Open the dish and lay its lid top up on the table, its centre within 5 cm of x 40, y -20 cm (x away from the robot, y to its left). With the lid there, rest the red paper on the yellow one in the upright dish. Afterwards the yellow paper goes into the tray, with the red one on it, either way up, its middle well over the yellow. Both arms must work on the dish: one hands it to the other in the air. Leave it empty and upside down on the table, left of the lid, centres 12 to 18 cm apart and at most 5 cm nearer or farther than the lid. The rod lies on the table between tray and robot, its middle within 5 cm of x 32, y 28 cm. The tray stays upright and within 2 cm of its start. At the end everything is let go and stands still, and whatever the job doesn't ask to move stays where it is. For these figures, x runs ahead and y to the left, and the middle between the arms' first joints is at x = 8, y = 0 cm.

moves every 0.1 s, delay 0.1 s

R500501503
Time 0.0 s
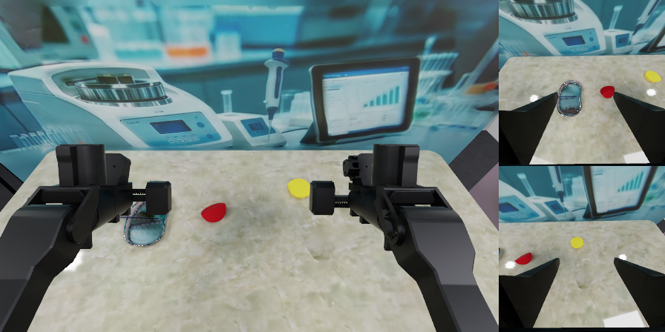C546 R553609342501565576600500499086 L440610343498565576600502500086

R499506511497500500500
R497513521495499500500
R496518532493499500500
R495527539491498500500
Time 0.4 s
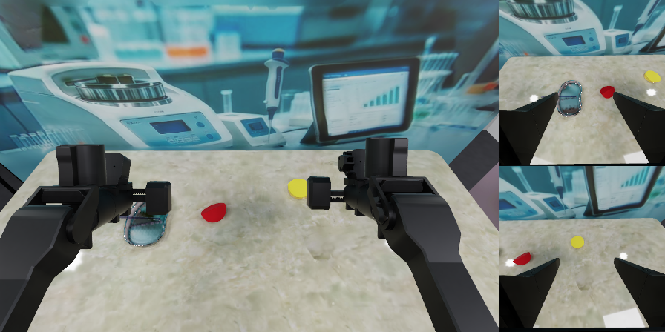C546 R552613347500569573600501500086 L440610343498565576600502500086

R493534545490498500500
R493542547489498500500
R491550547488498500500
R490555545488498499500
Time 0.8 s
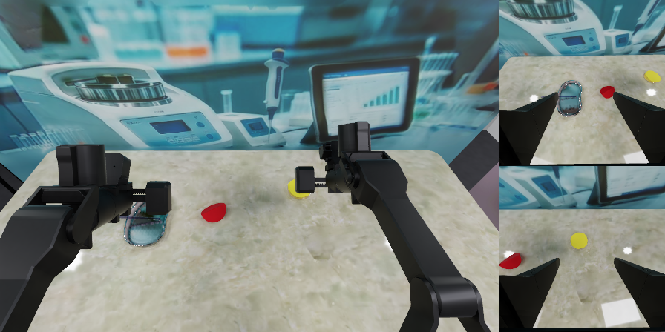C546 R550628365498579562600501502086 L440610343498565576600502500086

R491559541489498499500
R491560535489498500500
R492556528490498500500
R493549521492499499500
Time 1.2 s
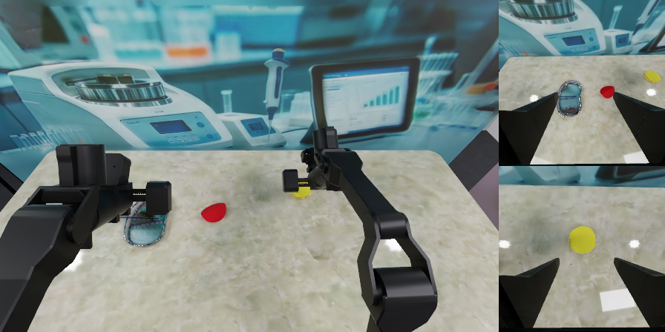C546 R546652379497588548600501504086 L440610343498565576600502500086

R494538515494499499500
R497523508497499500500
R500509504
R501502501
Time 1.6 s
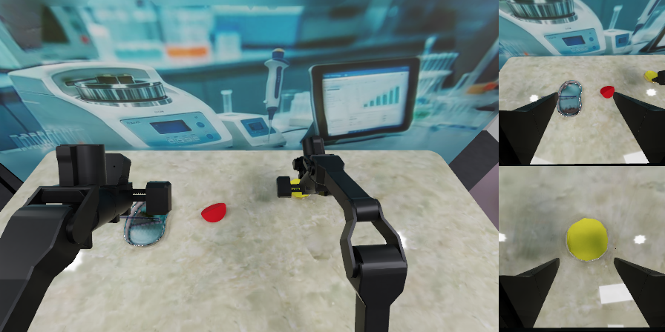C546 R544666384497591542600501506086 L440610343498565576600502500086

hold
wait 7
L499501501499499499500
L497503504498496497500
L494505508495493494500
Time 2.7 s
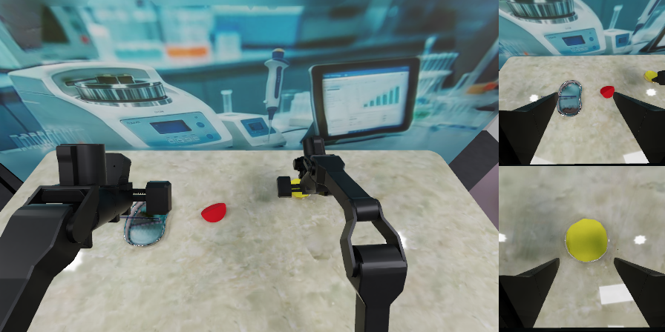C546 R544666384497591542600501506086 L440610343498565576600501501086

L489510513492489491500
L486514516491485488500
L483517518490481487500
L480520520488478485500
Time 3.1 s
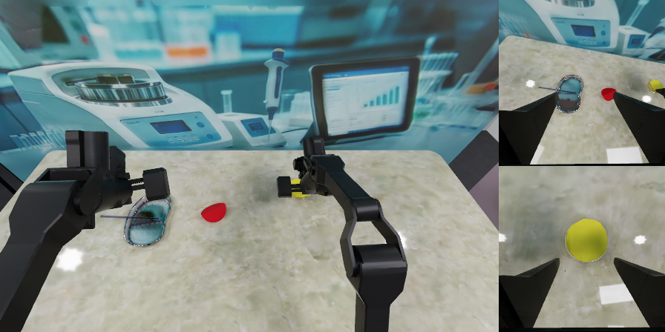C546 R544666384497591542600501506086 L435615348494573568598490519086

L477524520486475485500
L475528520486473485500
L473532519486471485500
L472534518487469485500
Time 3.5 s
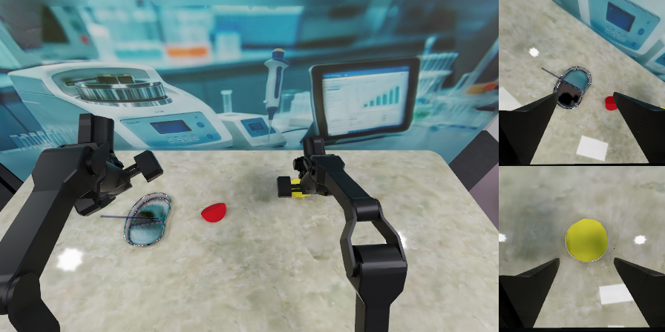C546 R544666384497591542600501506086 L426625356489586550581479555086

L470536514486468486500
L471539512486468488500
L472539508487469490500
L473537506488470492500
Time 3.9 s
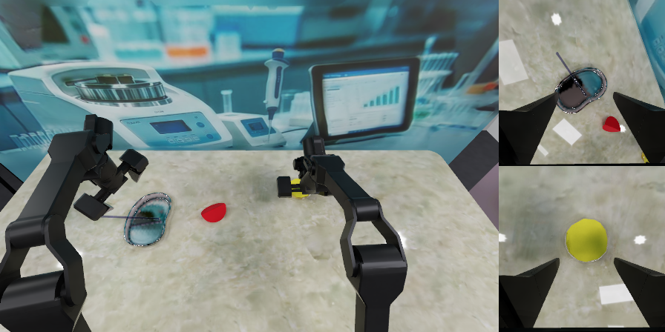C546 R544666384497591542600501506086 L414640361487596526545482588086

L475536503489472493500
L479534500490475494500
L482530499491478496500
L486524499493482497500
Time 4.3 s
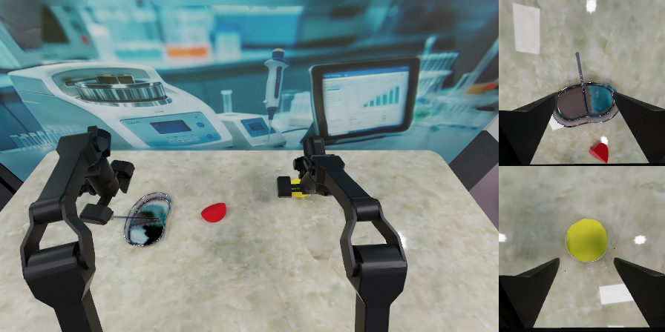C546 R544666384497591542600501506086 L405654361489599507507494600086

L490518498494487498500
L494511499497492499500
L496505500499497500500
hold
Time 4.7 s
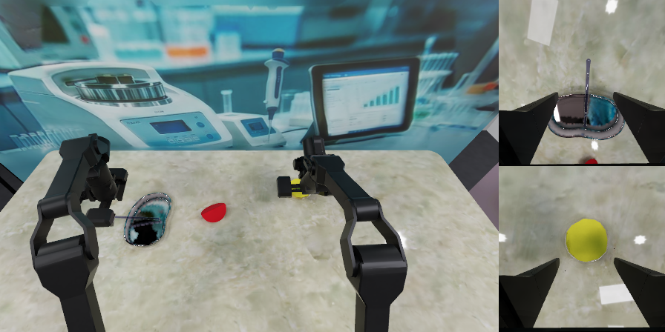C546 R544666384497591542600501506086 L401661360490600498491501600086

hold
hold
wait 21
R500503501 L500503500500500501460
R500506503 L500506501500500502460
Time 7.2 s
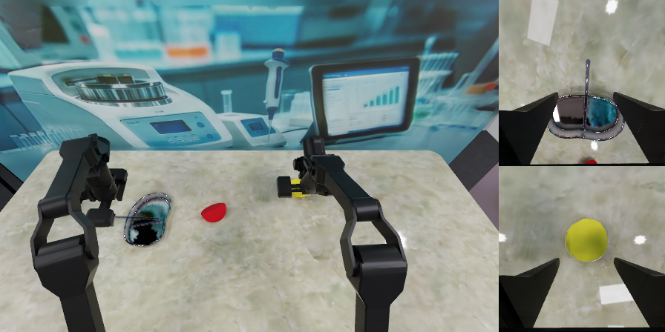C546 R544666384497591542600501506086 L401661360490600498491501600079

R500508503 L500508501500500502463
R500507503 L500506501500501502485
R501504503 L500506501500501502506
R500504503 L500506501
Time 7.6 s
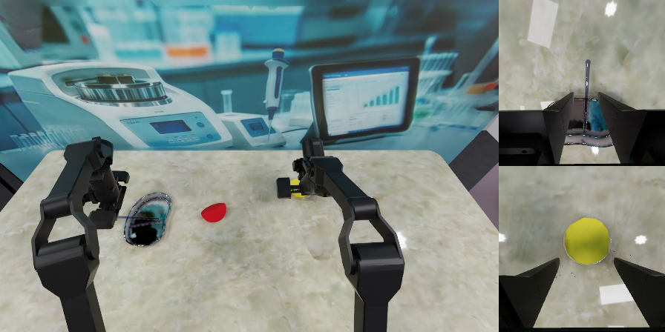C546 R544669385497591542600501506086 L401664361488599498492501600036

R500504503 L500506501500500501500
R501504502 L499505500
R501504502 L500505500499500502500
R500503502 L501505501
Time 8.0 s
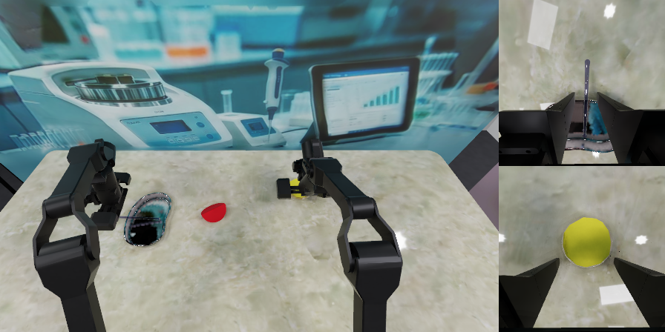C546 R544670386497591542600501506086 L401666361486599498492500600033

R500502502 L500503501
R500502502 L500503500
R501503502 L499503500500500501500
R502504502 L500505501
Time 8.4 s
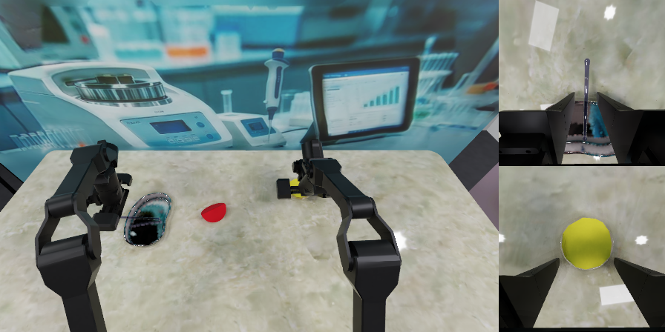C546 R544672387497591542600501506086 L401667361485599498492501600033

R500504502 L500505501500500502500
R500503503 L500505500
R499503502 L500505500500501502500
R501502502 L500503501
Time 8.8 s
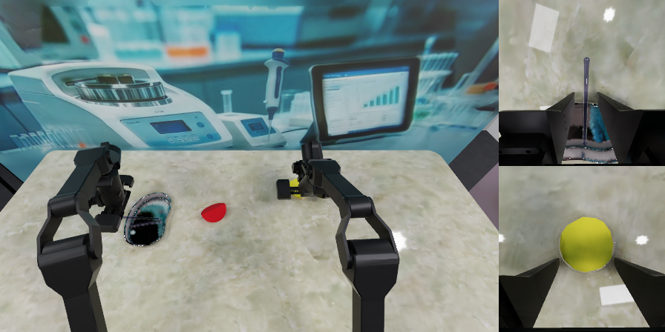C546 R544673387497591542600501506086 L401669361482598498493501600033

R501502501 L500502500
hold
hold
hold
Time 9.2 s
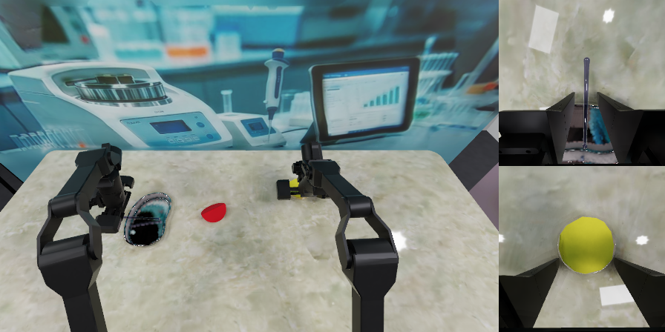C546 R544674388497591542600501506086 L401670361481598498493501600033

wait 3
R500499501500501501495 L500500501500500500495
R499500500500500501495 L500500500500500500495
R500500501500500500491 L501501500500500500491
R500500500500500500491 L500502500500499500491
R500499500500500500495 L500501500500500500491
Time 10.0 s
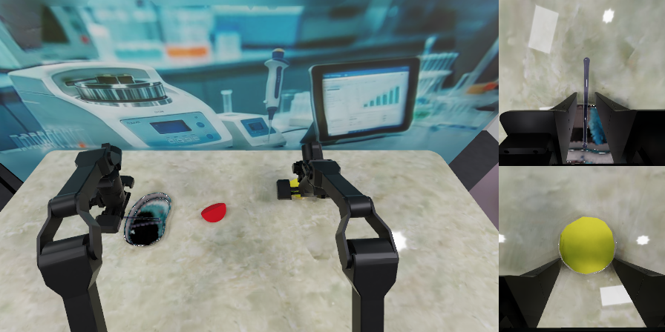C546 R544674388496591542600501506078 L401670361481598498493500600019

R500499500500500500491 L500500500500500500494
R499501500500500500495 L501501500500500500492
R500500500500500500495 L500500500500500500495
R500500499500500500495 L499500499500500500495
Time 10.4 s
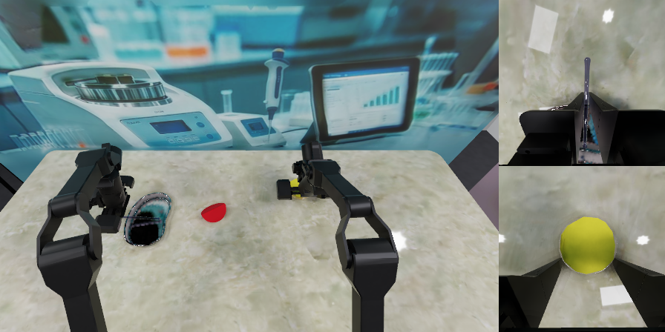C546 R544674388496591542600501506077 L401670361481598498493500600006

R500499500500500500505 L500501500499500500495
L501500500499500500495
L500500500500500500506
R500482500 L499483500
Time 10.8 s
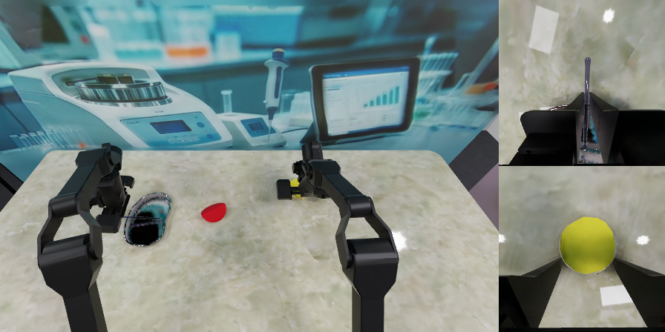C546 R544674388496591542600501506077 L401670361481598498493501600005

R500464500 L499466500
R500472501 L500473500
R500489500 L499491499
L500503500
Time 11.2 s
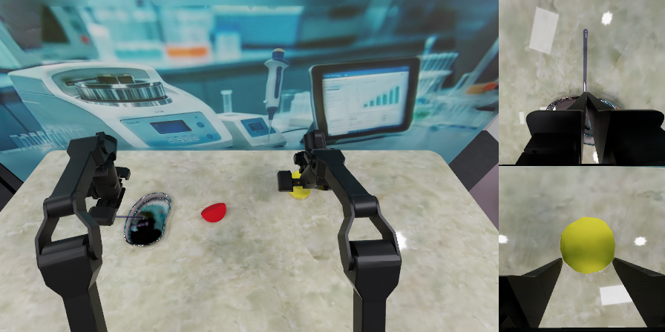C546 R544664388496591542600501506077 L401660362481598498493500600000

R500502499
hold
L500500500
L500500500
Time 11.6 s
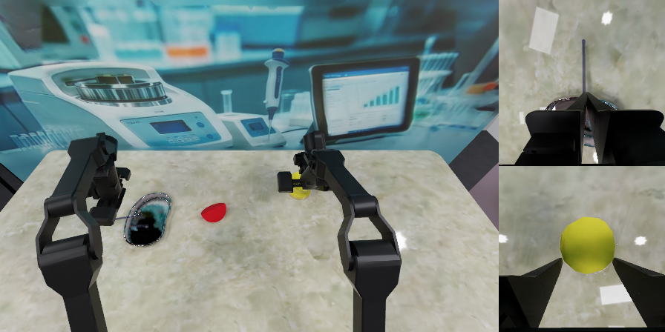C546 R544665388496591542600501506077 L401661362481598498493500600000

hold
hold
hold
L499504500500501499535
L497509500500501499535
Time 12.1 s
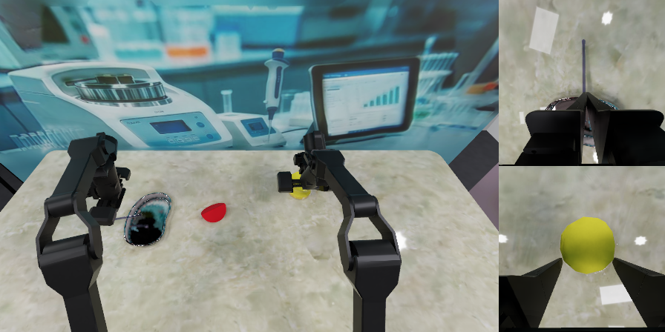C546 R544665388496591542600501506077 L401661362481598498493500600007

L498510500500501499521
L498510500500500499500
L498508500
L498508500500500498500
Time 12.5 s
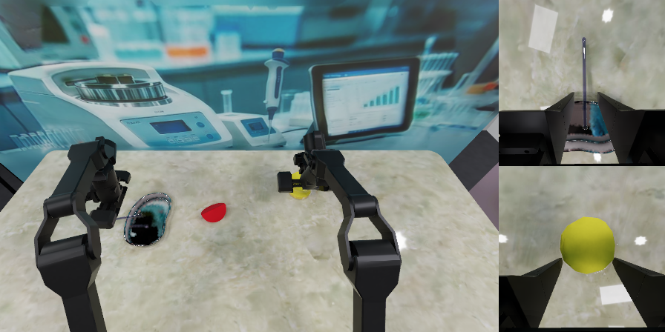C546 R544665388496591542600501506077 L400665362483599499494500600035

L498507500
L498507500
L499506500500501499500
L498505500
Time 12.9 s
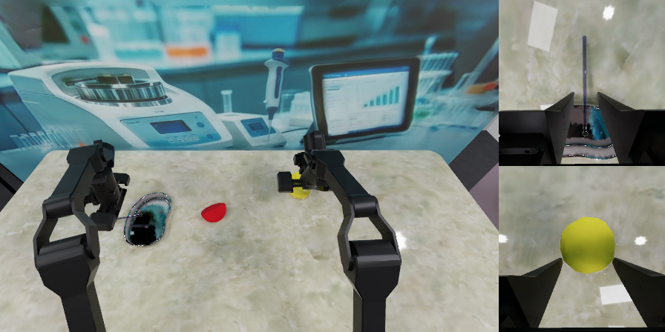C546 R544665388496591542600501506077 L399667362485599499494500600035

L499505500
L498505500
L499506500500500499500
L499504499
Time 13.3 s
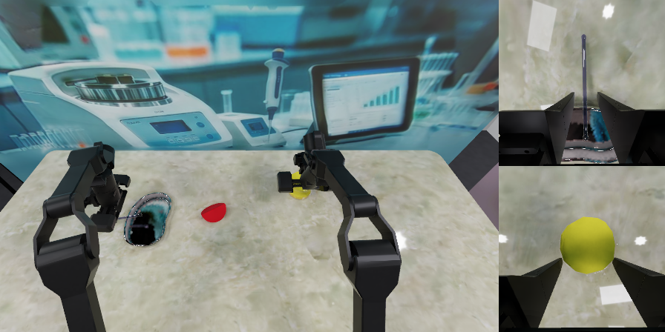C546 R544665388496591542600501506077 L399669362485599499495500600035

L499503499
L499503500
L498504500500501499500
L499505500
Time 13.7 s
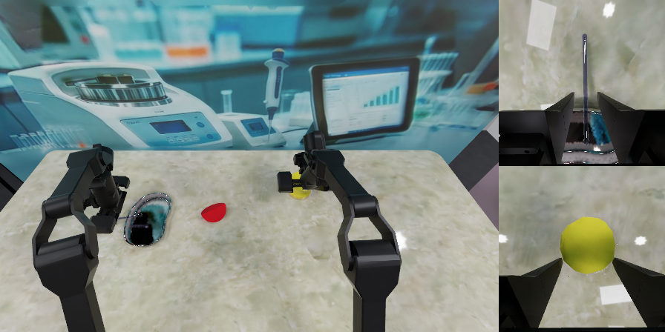C546 R544665388496591542600501506077 L398670361486599499494500600035

L498506499
L499505500
L499505500499500499500
L500503499
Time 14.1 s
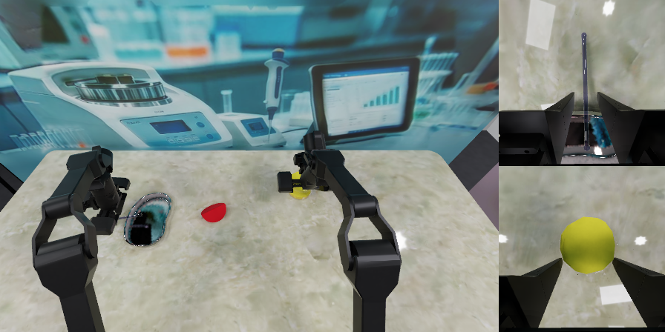C546 R544665388496591542600501506077 L398672361487599499495500600035

hold
hold
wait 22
L500499501501500500495
L500500500500500500495
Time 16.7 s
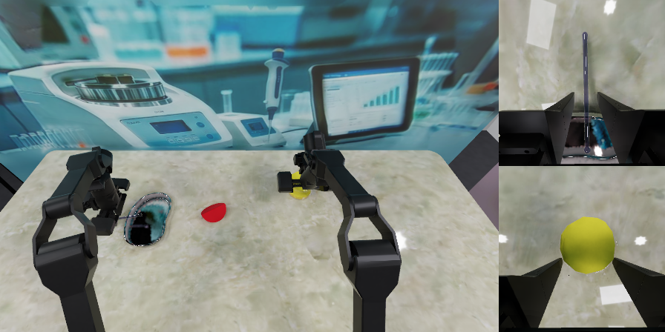C546 R544665388496591542600501506077 L397673361488599498495501600033

L500500500500500500491
L500500500500500500491
L500500500500500500491
L500500500500500500492
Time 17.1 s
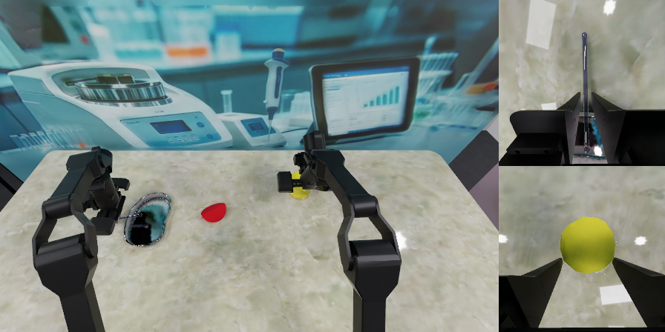C546 R544665388496591542600501506077 L397673361488599499495501600017

L500501500500500500491
L500500500500500500495
L501500499500500500495
L500500500500500500495
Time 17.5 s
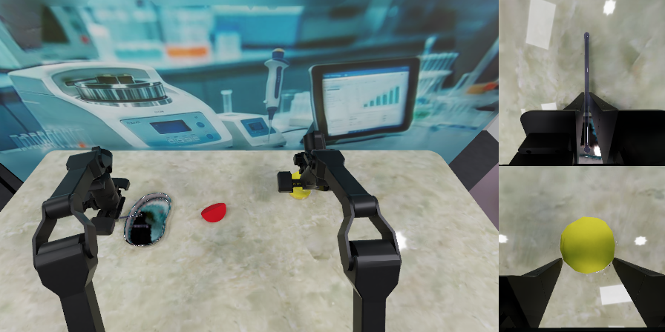C546 R544665388496591542600501506077 L397673361488599499495501600005

hold
hold
L501483500500500500506
L500465499
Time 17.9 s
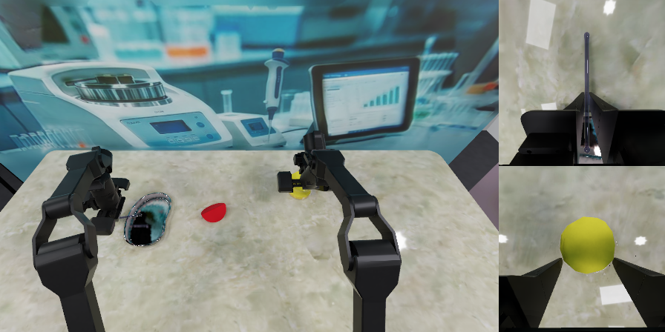C546 R544665388496591542600501506077 L397672362488599499495500600004

L501473500
L500490500
L500502500
hold
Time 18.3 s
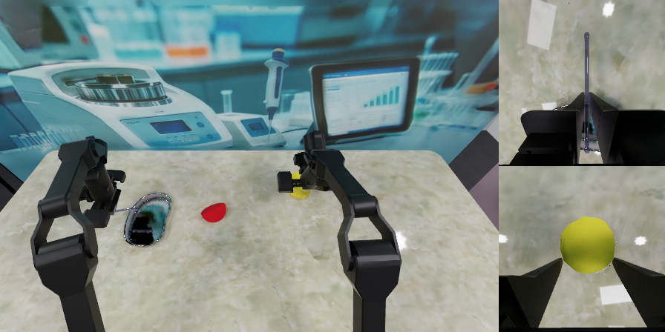C546 R544665388496591542600501506077 L397664362488599499495501600004

hold
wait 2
R500500498
R500498493
R501495487
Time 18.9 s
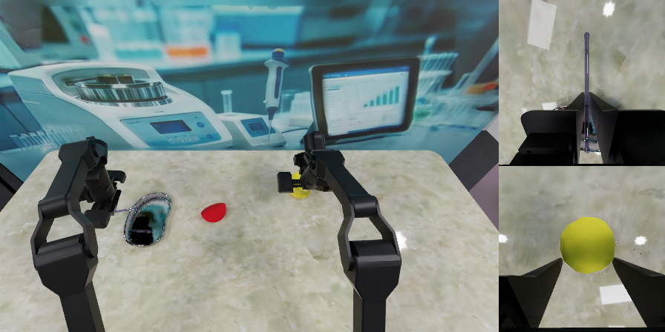C546 R544665387496591541600501506077 L397664361488599498495501600004

R501494481
R501492474
R501492468
R502494463
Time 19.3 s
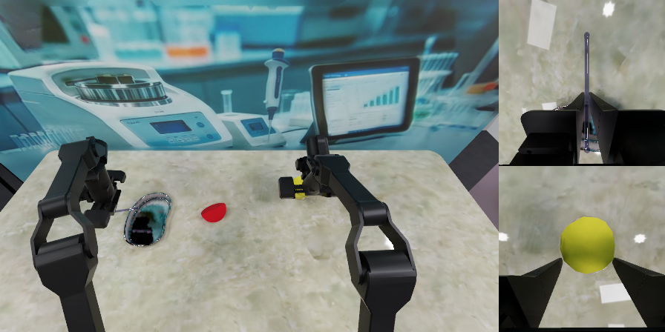C546 R545662379496591542600501506077 L397664361488599498495501600004

R502496458
R502498454
R502501452
R501506450499499500500
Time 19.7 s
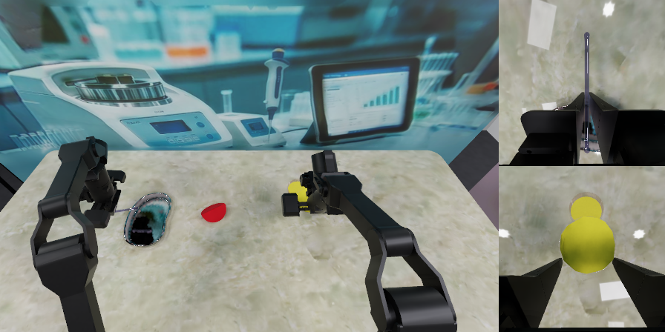C546 R545660361496591542600502506077 L397664361488599498495501600004

R502508450
R502511451
R502512455
R502514458
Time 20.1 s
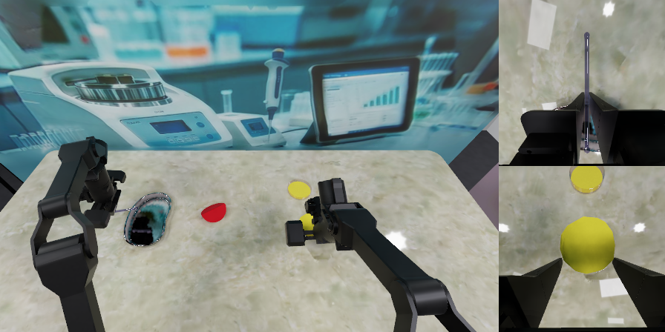C546 R546663341496591541600501506077 L397664361488599498495501600004

R502513464
R501512471
R501509479
R501506487
